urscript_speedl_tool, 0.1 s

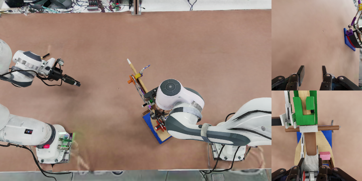R 132 869 174, 4 100 -8, 86 1 51, 29. L -377 950 391, 77 60 -21, 43 -73 -53, 36. Camera 1042, -1 94 34, 100 1 0

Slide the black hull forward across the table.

speedl(in_tool([0.000, 0.000, 0.000, 0.00, 0.00, 0.00]), a=5) # right
rq_move(255) # right
speedl(in_tool([0.014, 0.090, 0.116, -0.25, 0.05, -0.15]), a=5) # left
rq_move(147) # left
